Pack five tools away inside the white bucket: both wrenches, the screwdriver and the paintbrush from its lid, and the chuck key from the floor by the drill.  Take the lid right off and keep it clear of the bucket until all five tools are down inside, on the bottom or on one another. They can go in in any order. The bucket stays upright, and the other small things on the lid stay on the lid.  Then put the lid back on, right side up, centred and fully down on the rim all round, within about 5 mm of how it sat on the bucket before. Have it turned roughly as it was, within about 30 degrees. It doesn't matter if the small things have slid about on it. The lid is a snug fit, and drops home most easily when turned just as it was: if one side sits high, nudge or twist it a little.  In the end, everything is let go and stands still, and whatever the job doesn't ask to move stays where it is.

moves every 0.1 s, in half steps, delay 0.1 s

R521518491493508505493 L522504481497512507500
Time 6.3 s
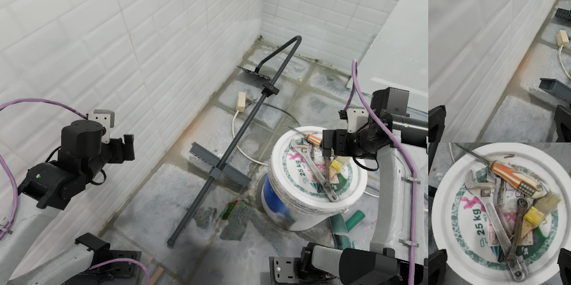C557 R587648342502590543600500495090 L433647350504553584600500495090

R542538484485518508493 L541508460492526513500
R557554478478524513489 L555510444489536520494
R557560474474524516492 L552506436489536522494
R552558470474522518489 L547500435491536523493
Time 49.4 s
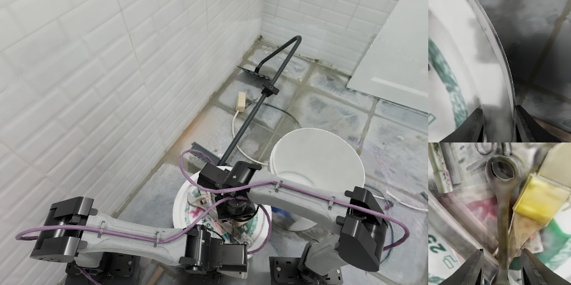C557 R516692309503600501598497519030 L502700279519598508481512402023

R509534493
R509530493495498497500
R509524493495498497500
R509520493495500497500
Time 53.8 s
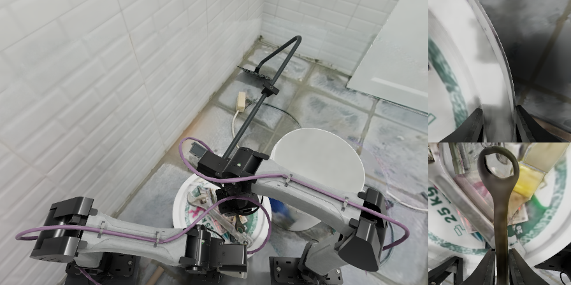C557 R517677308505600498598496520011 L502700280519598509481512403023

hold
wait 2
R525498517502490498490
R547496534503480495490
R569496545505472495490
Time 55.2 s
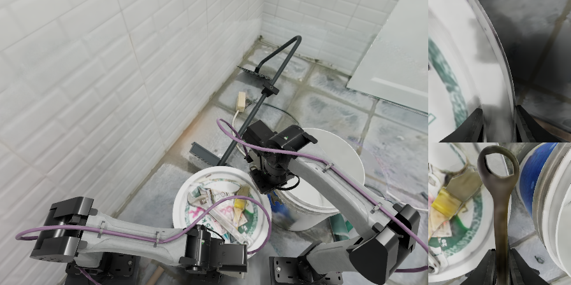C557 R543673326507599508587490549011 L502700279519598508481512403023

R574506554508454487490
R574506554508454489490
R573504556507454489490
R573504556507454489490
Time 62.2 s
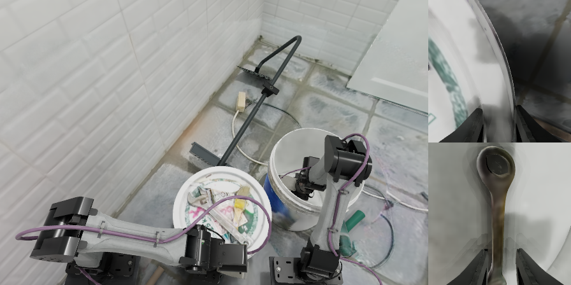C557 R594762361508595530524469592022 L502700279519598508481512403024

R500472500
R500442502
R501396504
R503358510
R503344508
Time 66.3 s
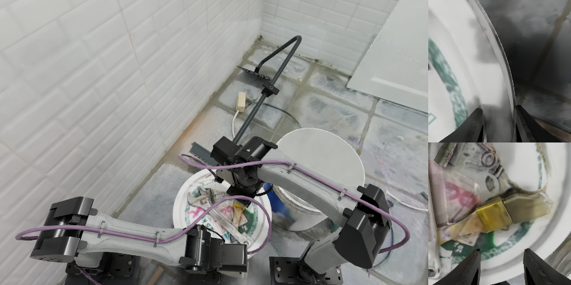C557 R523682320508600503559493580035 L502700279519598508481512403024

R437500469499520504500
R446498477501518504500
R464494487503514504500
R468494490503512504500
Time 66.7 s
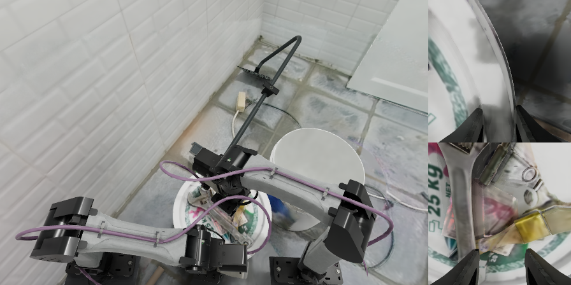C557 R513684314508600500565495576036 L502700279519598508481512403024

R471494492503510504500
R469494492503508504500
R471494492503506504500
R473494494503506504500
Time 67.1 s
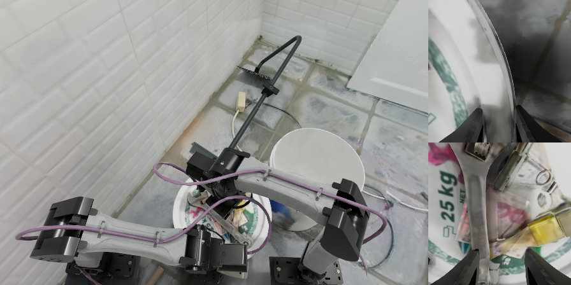C557 R510685312507600499567496574036 L502700279519598508481512403024

R473494494503506506500
R473494494503504504500
R473494494505504503500
R477492497505504503500
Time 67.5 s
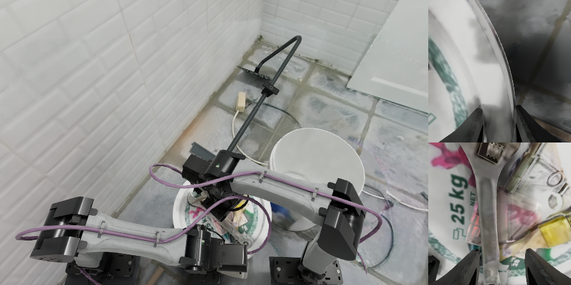C557 R508685311507600498569497573036 L502700279519598508481512403024

R484492500505502503500
R486490504505502505500
R489492506505502503500
R489492506505502503500
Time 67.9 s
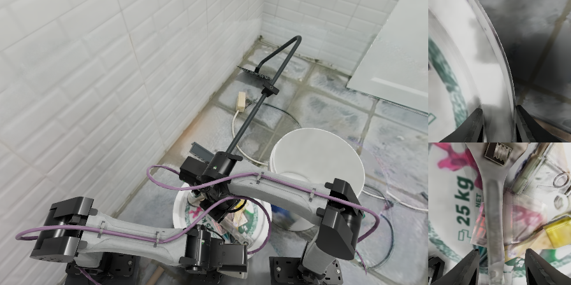C557 R507685310507600497569497572036 L502700279519598508481512403024

R489492506505502503500
R490492503
R492496501
R496498501
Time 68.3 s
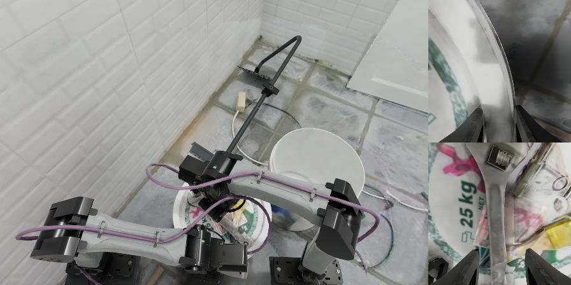C557 R506684310505600498570497572036 L502700279519598508481512403024

hold
hold
hold
R500522502
R498540502
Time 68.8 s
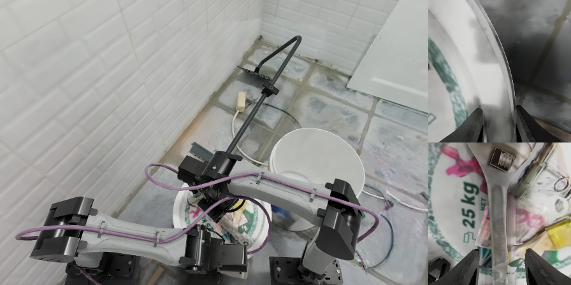C557 R505684310505600499570498571036 L502700279519598508481512403024

R500554500
R504546499
R504540499
R502534500502498498500
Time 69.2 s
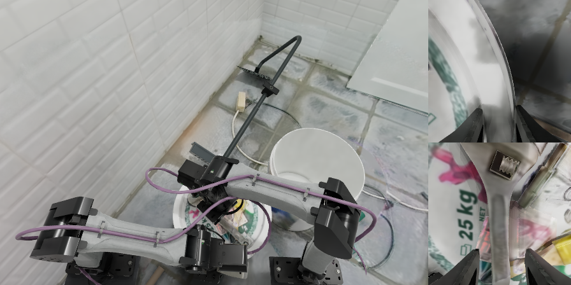C557 R505690310505600499570498571036 L502700279519598508481512403024

R506536497
R508534497
R508532499
R510530499
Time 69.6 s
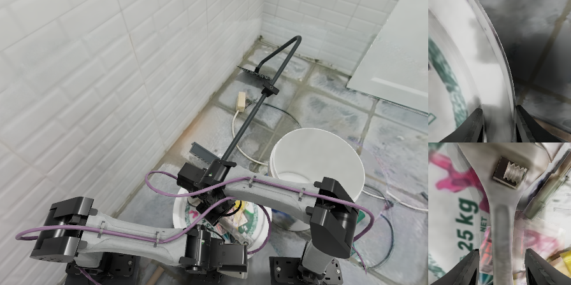C557 R504693310504600499569498572036 L502700279519598508481512403024

R510530499
R512530498
R512524498
R512518498
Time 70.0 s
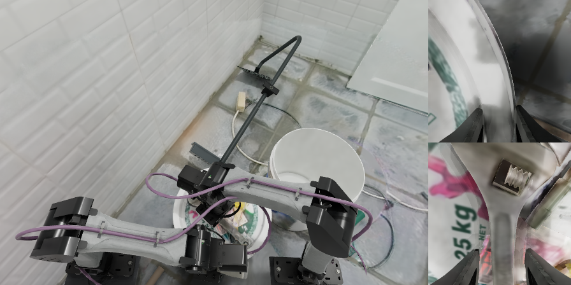C557 R504696311504600499569498572036 L502700279519598508481512403024

R512512496
R514512496
R512510496
R508506497
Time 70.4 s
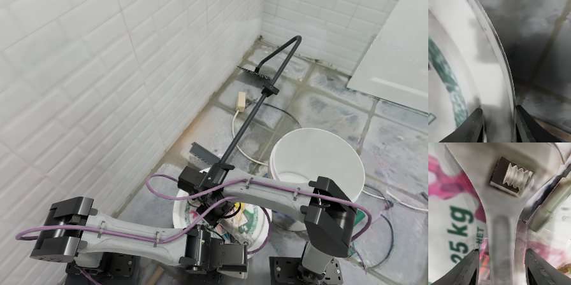C557 R505698310505600499569497572036 L502700279519598508481512403024

R504502499
hold
hold
hold
R500500500498498500463
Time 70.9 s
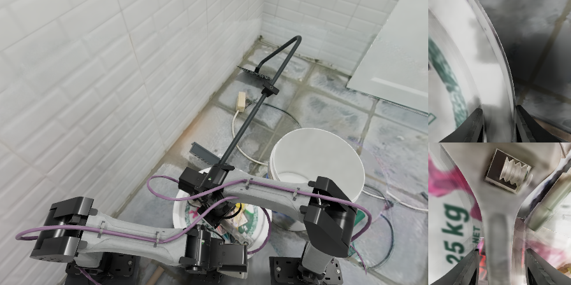C557 R505698310506600499569496572036 L502700279519598508481512403024

R500500500500498500463
R502500502500498498481
R502500500500498498480
R502500500500500500480
R502472500
R502444500
R502416500
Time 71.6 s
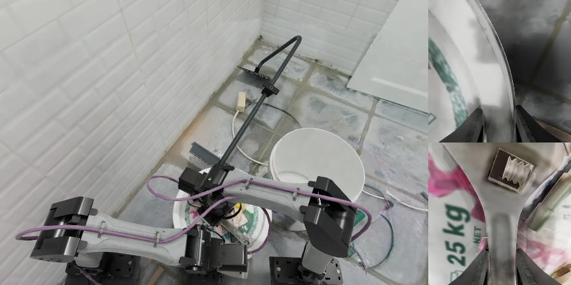C557 R505697310507600499569496572021 L502699280520598509481512403024

R496394503 L496502499
R496388501 L491506495
R502388500 L491506491495502505490
R508418497 L491506491495502505490
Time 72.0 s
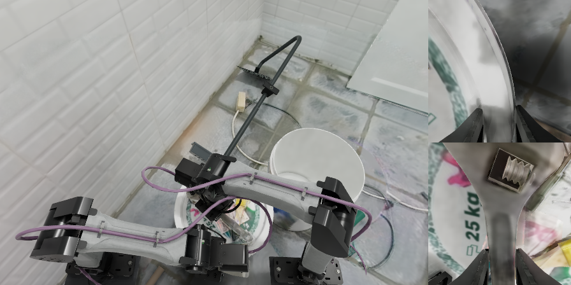C557 R504684311506600499569496572021 L503699281521597511482515403024

R509446495 L491506491495502505490
R509470495 L493506491494502503490
R504474497 L495506493
R496474503 L495506493
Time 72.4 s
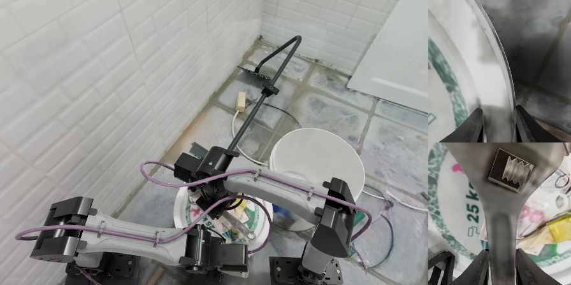C557 R506680310509600498569495572021 L503699280521597510481514403024

R494474503503500508490 L495506495
R492476503503500508490 L495504497
R494480503503500506490 L496504501
R496486501 L496504501
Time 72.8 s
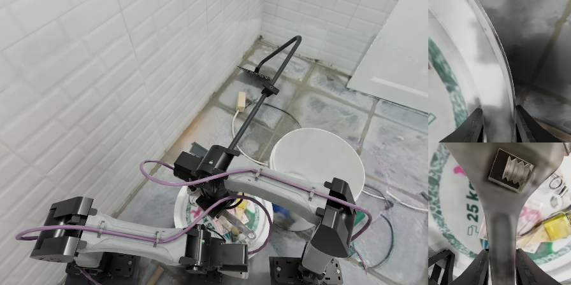C557 R505678310508600499569496572021 L502699279520598508481512403024

R500490500 L496504501
R500494500
R500494500
R500494500 L504496501
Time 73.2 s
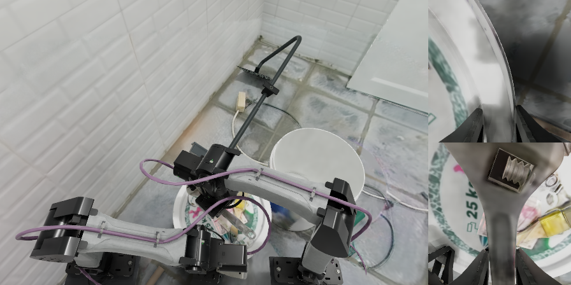C557 R505678310508600499569496572021 L501700279519598508480512403024

R500494500 L504496501
R498496500 L504496501
L504496499
L504496499
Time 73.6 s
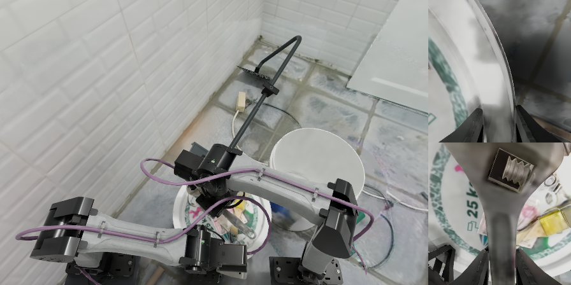C557 R505677310507600499569496572021 L501700279519598508480512403024

L504496499
L504498501
L504498501
L502498500
L502498500
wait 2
R526500512500496500490
R552496525500490500490
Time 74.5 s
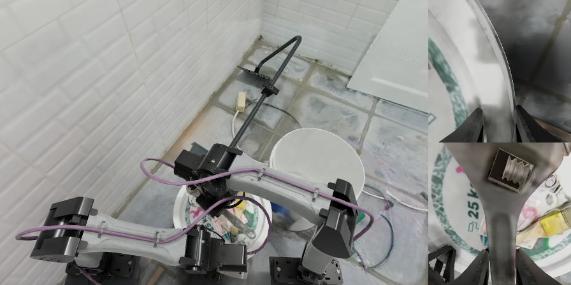C557 R505677310506600499569496573021 L502700279520598508480512403024

R576494534500486500490
R590496538500484500490
R590500534500480498490
R589506532499478496490
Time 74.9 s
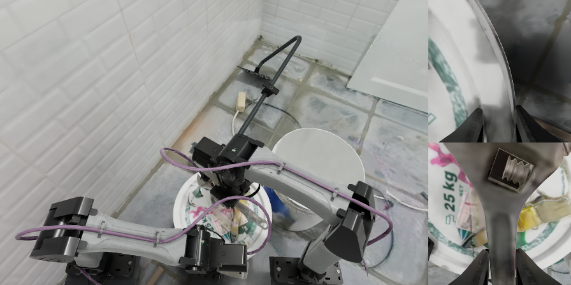C557 R515674316504600500567497574021 L502700279520598508480512403024

R587508532499476494490
R587508532499476494490
R587506532499474496490
R587506530499474496490
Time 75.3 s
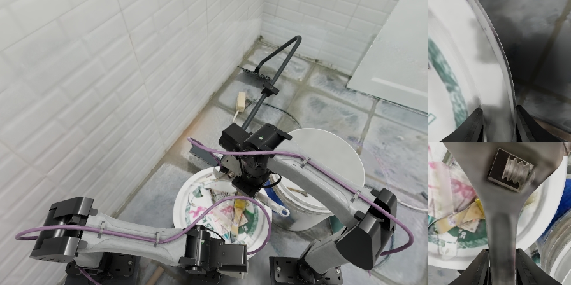C557 R528673323503600502562496579021 L502700279520598508480512403024

R587506530499474496490
R585506528497474494490
R583508529495472495490
R583508527495472497490
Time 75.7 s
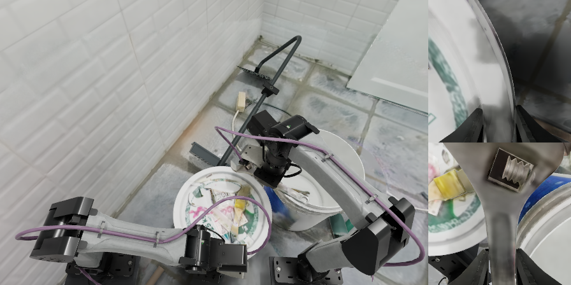C557 R544672331504600504555495583021 L502700279520598508480512403024

R581508527495472497490
R581504527498472498490
R577502529498472498490
R576500534498472500490
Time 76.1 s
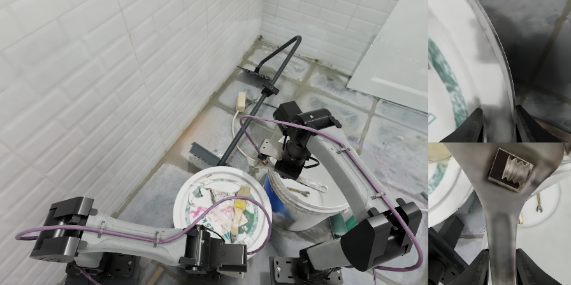C557 R556672335505600504549494587021 L502700279520598508480512403024

R574498538498472502490
R572502540498472502490
R572508540494472501490
R570510538494472503490
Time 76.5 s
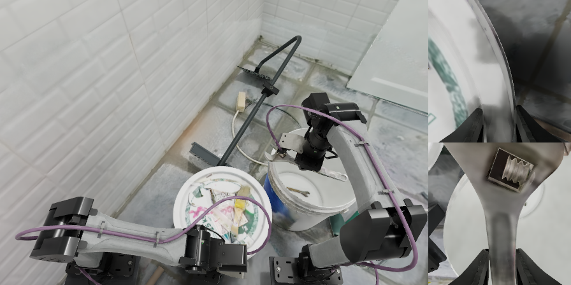C557 R570669341505600507541492591021 L502700279520598508480512403024

R568514541494474503490
R568520541497474505490
R558542536497476505490
R549564535497478507490
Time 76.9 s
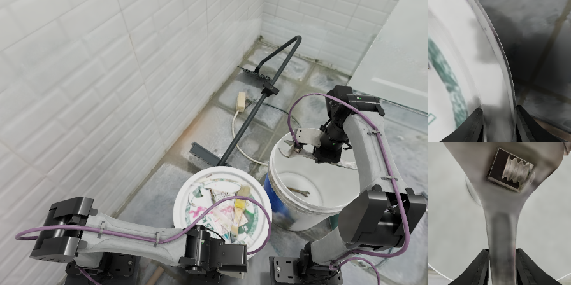C557 R583669347506600506533492594021 L502700279520598508480512403024

R528586526497482507490
R511606519495486509490
R497616510495490509490
R493614511497494508490
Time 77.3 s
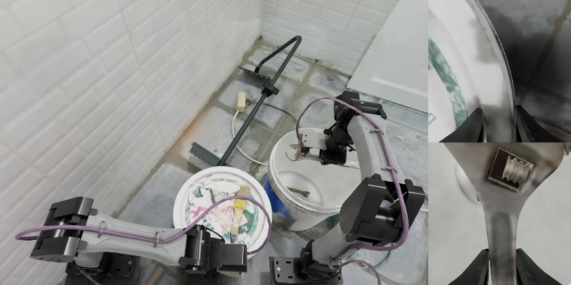C557 R589679349506600506527493596021 L502700279520598508480512403024

R494614513501496508490
R494612515501498508490
R494614513501500508490
R493614511501500508490
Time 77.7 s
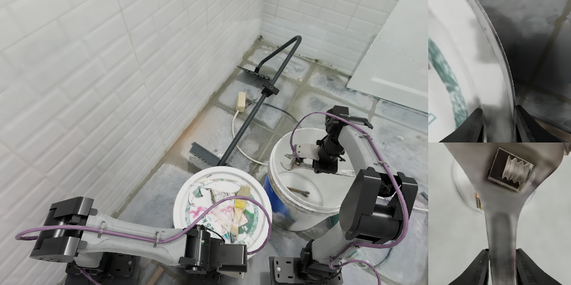C557 R589694349506600505525494597021 L502700279520598508480512403023

R493614509501500508490
R493614507501500508490
R493614505501500508490
R492614503501500508490
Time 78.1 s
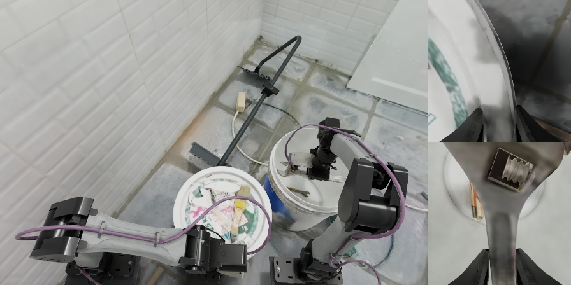C557 R589708350506600505525494597021 L502700279520598508480512403024

R492614501501500508490
R492614501501500508490
R492614499501500508490
R491612495501500508490
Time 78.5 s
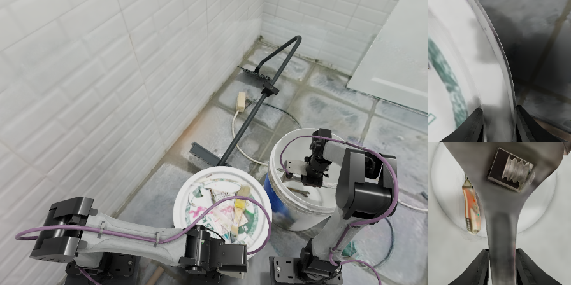C557 R589723351506600505524494597021 L502700279520598508480512403023

R491612493501500508490
R491612491499500508490
R490612489499500508490
R490612487499500508490
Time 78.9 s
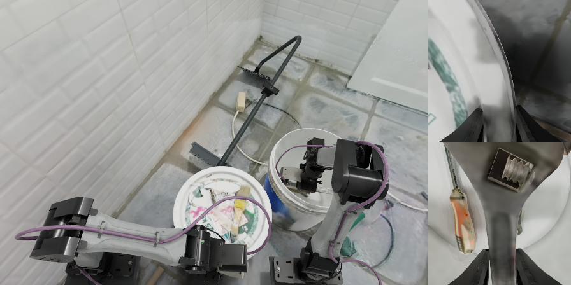C557 R589738352506600505524493597021 L502700279520598508480512403024

R490604483499500508490
R489594481499502508490
R487580480499502508490
R487558478499502508490
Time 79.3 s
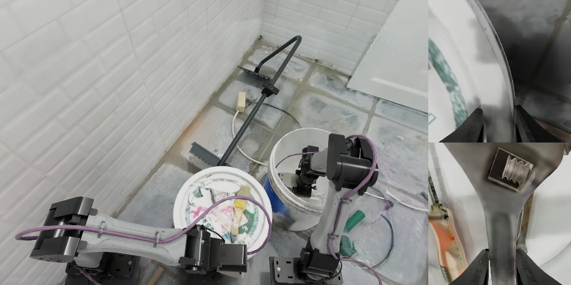C557 R590751353506600506524493597021 L502700279520598508480512403023

R486552476497500508490
R486548474497502508490
R486552470493502509490
R485550466493500509490
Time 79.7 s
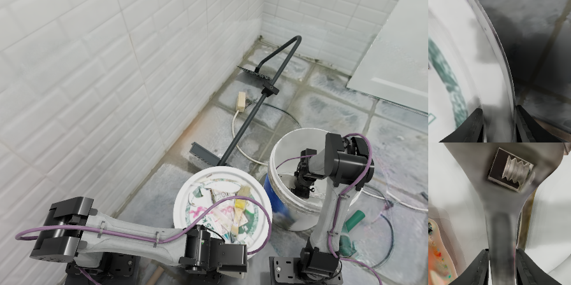C557 R590756354506599508524490597021 L502700279520598508480512403023

R485544468493500509490
R486540474495502509490
R486540474495502509490
R486542474495502509490
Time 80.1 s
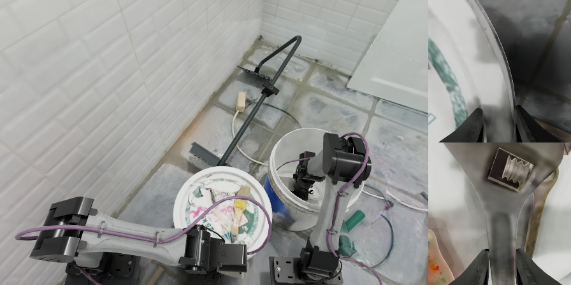C557 R590760353506599508524491597021 L502700279520598508480512403023

R486536472493502509490
R486530474493502509490
R486524474495500509490
R486522474495502509490
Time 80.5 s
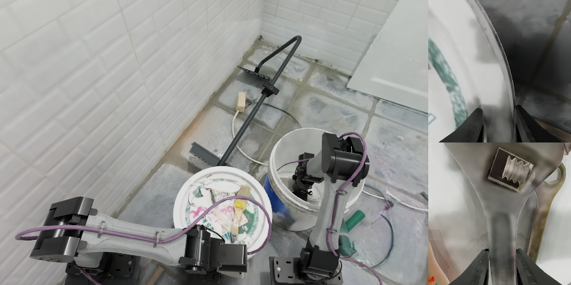C557 R590762354506599508524490597021 L502700279520598508480512403023

R486524470493502509490
R485524466491500509490
R485522468491502507490
R490514471493500505490
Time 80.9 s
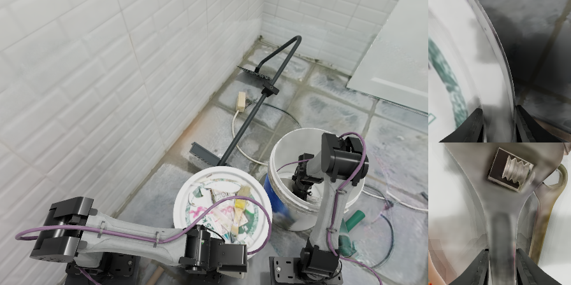C557 R589763353505600508524491597021 L502700279520598508480512403023

R493506481
R497502490
hold
hold
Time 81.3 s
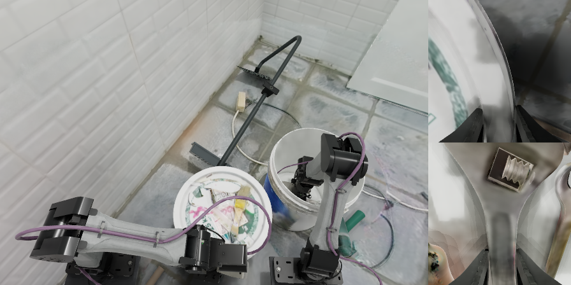C557 R588765350503600505525494597021 L502700279520598508480512403023

hold
R500500500500500500514
R500500500500500500513
R500500500500500500511
hold
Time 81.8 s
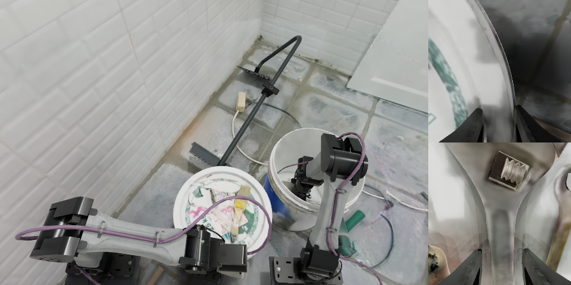C557 R588765350502600506525494597032 L502700279520598508480512403023

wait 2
R502470498
R502442498
R502394498
R502360502
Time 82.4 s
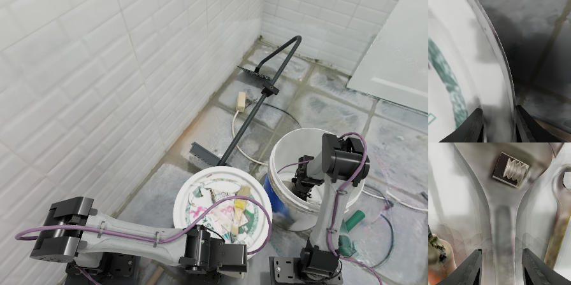C557 R588759351502600506525493597032 L502700279520598508480512403023

R501344496
R499346482492500501500
R496354470486500502500
R496354470486500502500
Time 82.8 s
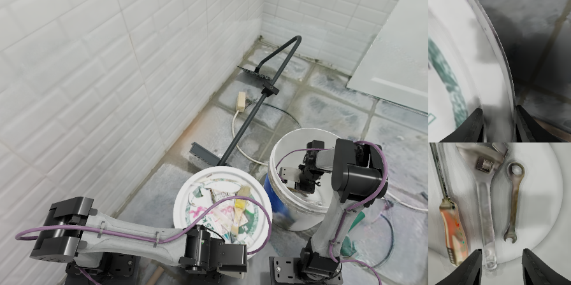C557 R589736354503599511525489596032 L502700279520598508480512403023

R496350474488508502500
R496348474488514502500
R496352472488530502500
R496356470486544504500
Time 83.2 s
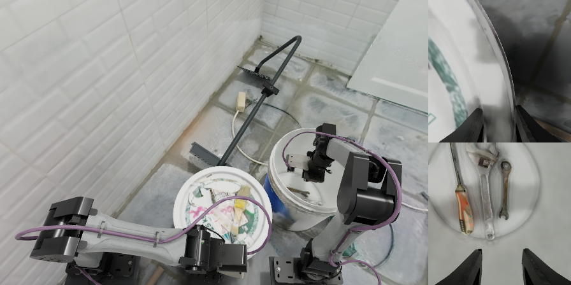C557 R589710355503599511529488595032 L502700279520598508480512403023

R495360468486554504500
R495360468486560504500
R489366465488562502500
R482372462488564502500
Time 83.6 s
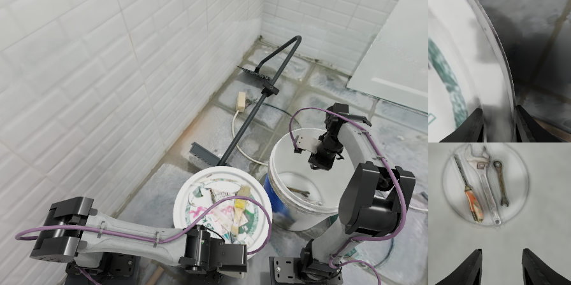C557 R589688355503600509553491585032 L502700279520598508480512403023

R467394452490564501500
R453410450490564501500
R435440443492562499500
R428456446494562499500
